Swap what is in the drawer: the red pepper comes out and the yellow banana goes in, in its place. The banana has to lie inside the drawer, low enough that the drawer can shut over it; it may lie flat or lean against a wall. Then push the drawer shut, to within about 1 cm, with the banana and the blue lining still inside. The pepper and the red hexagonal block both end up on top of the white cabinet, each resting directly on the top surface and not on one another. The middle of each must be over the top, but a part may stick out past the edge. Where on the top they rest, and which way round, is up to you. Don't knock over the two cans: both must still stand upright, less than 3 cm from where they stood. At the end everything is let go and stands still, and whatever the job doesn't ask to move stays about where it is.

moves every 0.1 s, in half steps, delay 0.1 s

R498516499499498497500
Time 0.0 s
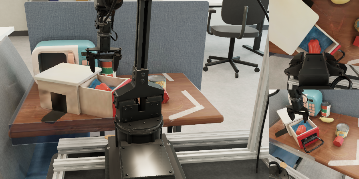C522 R474564440495600505404496471053

R495538494495494494500
R493552495495490489500
R494564491492490487500
R494560488491492492500
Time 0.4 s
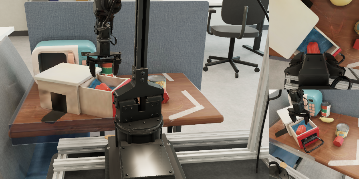C522 R474569442498600507405500468053

R496556488492494494500
R498548489493496495500
R497544486493496495500
R498532489494498498500
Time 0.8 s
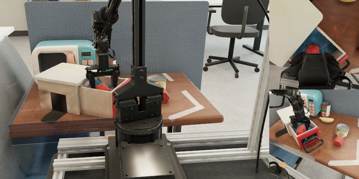C522 R474578442500600506406502466053

R498524489494498498500
R498516489494498498473
R498512489494498498473
R498510489494498498485
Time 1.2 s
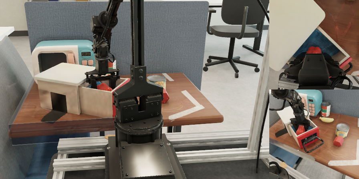C522 R473581442500600506406502466041

R500508490494500498487
R500508490494500498487
R500510490494498498487
R500494493
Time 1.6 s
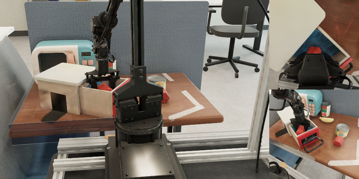C522 R473581442500600505406502466040

R501478496
R500456500
R501440503
R501438506
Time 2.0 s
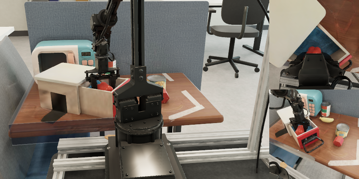C522 R474578440501600501406502465040

R501444506
R500464507
R501482506
R502492504
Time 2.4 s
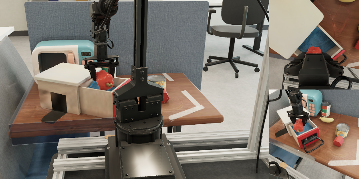C522 R473570441501600501406501465040

R501492503
R501492503
R501492503
R502494501
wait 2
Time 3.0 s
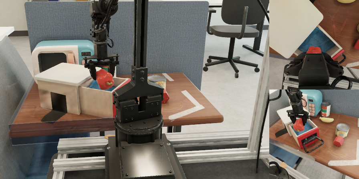C522 R473569441501600502406502465040

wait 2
R497482501500506500490
R494464501500510500490
R474450506502518501490
R455448512502524501490
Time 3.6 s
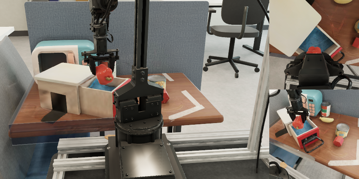C522 R473564441501600501405502470040

R435468516500522500490
R430492517500518500490
R434508515498514499490
R461508507497508498490
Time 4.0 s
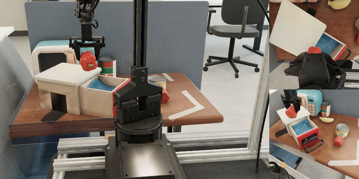C522 R462557445500600504401500487040

R467512506497506498490
R467514506498508499490
R465516505498506499490
R469514506498506499490
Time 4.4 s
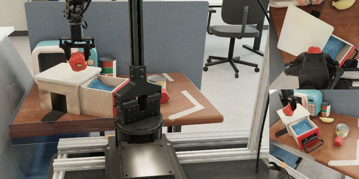C522 R455558447500600503400500493040

R477512506
R484510501
R490512500498502499490
R489516502
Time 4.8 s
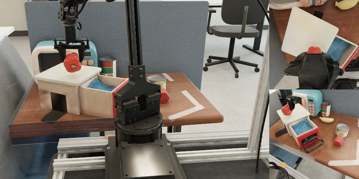C522 R452559448500600503400500496040

R487520501498502499490
R487520501
R490518500498502499490
R492512502500502500514
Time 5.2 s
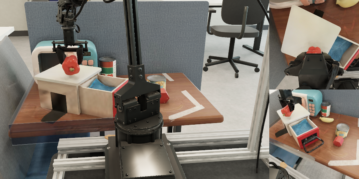C522 R451561448502600501400502497040

R494508501500500500514
R494506501500500500510
R494508498
R496508499
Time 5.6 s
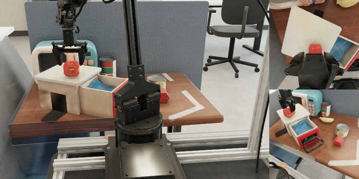C522 R450562448501600502400501498052

R497504501
R500504500
hold
hold
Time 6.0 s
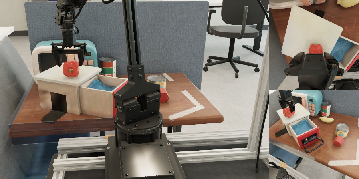C522 R450562448501600502400501498052

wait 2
R500482500
R503464499
R518446503
R535440505
R556454510
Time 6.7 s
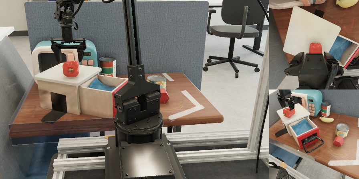C522 R451557448502600501400502498052

R576478514503500502500
R566492510
R564506506
R569516506
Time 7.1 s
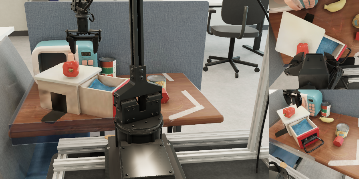C522 R462554450502600502400502497052

R575522508499502502500
R573522507
R573524507
R573524507
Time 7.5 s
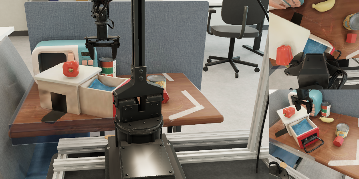C522 R476559452503600501400503495052

R573524507
R573526507501502503500
R569526506
R570528505
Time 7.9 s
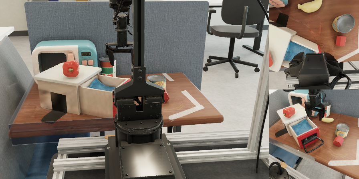C522 R490564454504600503400504494052

R573530504
R571532503496502502500
R570536505
R567538505
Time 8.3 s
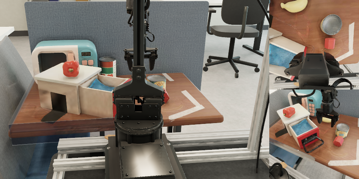C522 R503569456504600503400504492052

R561536503
R539522500
R529520501
R528524502
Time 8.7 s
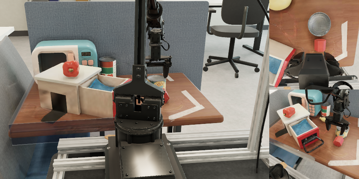C522 R513575456504600501400504493052

R527526499
R523520499
R517516500
R513516499
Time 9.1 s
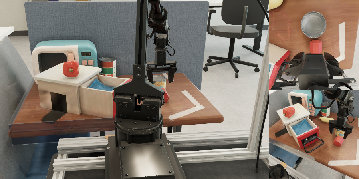C522 R517579457504600501400504493052

R508516498
R506516499
R506514499
R507516497
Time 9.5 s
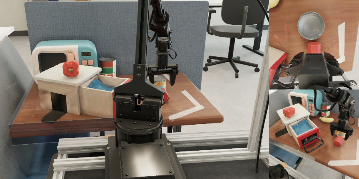C522 R518582458504600502400504493052

R505512496
R503506495
R502502497
hold
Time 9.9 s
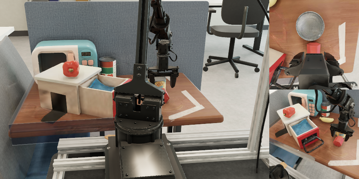C522 R519583458504600502400504493052

R502502497
R502502497
hold
hold
hold
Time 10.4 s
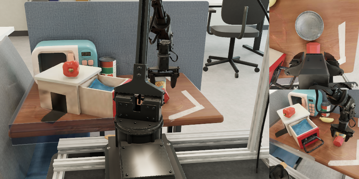C522 R519583458503600502400503494052

hold
R496512502
R493524507
R491534503
R492538502
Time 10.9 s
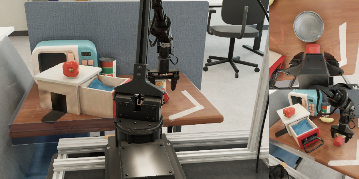C522 R519586458503600502400503494052

R496534499
R497530498
R497520501
R496512502
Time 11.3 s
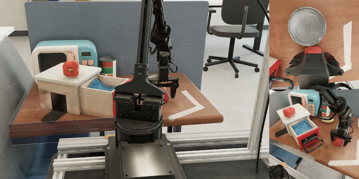C522 R519593458503600502400503495052

R496506502
R496502502
R497500501500498500471
R496500502503498499471
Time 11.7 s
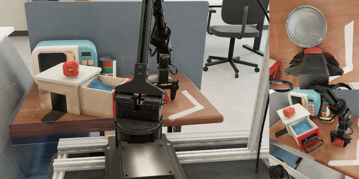C522 R519594458503600502400503495047

R496500502503498499482
R497500501500498500482
R497500501500500500483
R497486501
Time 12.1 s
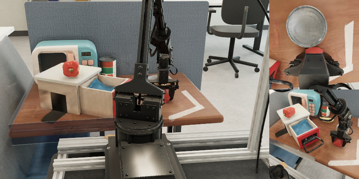C522 R519594458503600502400503495042

R500474500
R502454501
R505438503
R508436506
R507440507
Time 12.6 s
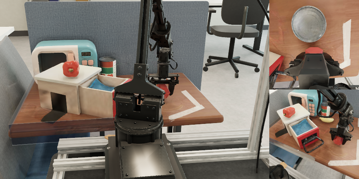C522 R519588457502600500400502494042

R505460506
R504480505
R503490502
R503490502
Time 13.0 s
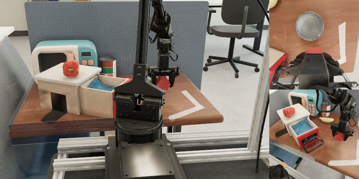C522 R519583458502600501400502494042

R503490502
R504492501
R503492502
R501496503
hold
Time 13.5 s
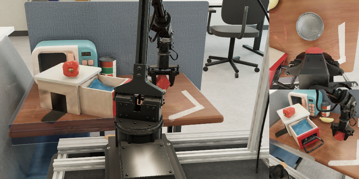C522 R519582458502600502400502494042

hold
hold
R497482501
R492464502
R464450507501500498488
